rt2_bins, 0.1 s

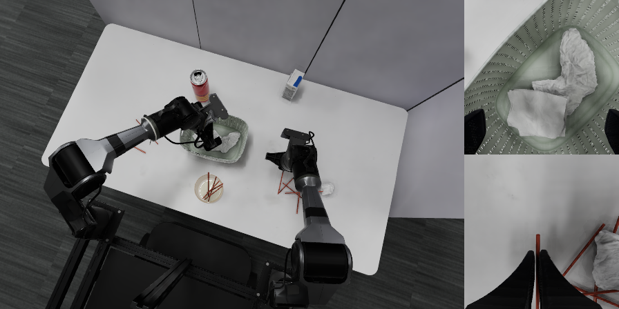R 356 -207 71, 10 3 -99, 8 -100 -2, 2. L 375 59 109, 18 -14 -97, -68 -74 -2, 99. Camera 147 -100 945, 20 7 -98, 32 -95 0

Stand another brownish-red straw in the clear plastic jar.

0 128 129 128 128 128 128 255 128 128 128 128 128 128 0
